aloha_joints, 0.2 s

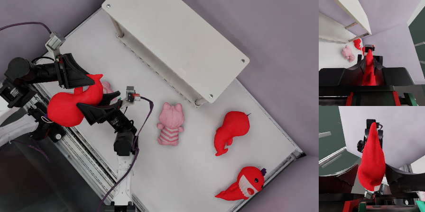R joints 48 115 80 66 -36 93, 259 176 372, 3 91 41, 28 39 -88, 84. L joints 6 58 58 -2 41 -67, 319 205 393, 82 -57 -2, -20 -32 93, 24. Camera 394 -41 1191, 4 5 -100, 75 -66 0
[0.111, 1.011, 1.014, -0.031, 0.718, -1.164, 0.28, 0.841, 2.011, 1.393, 1.155, -0.625, 1.631, 1.00]

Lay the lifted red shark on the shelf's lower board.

[0.111, 1.011, 1.014, -0.033, 0.718, -1.164, 0.00, 0.792, 1.950, 1.237, 1.247, -0.668, 1.666, 1.00]
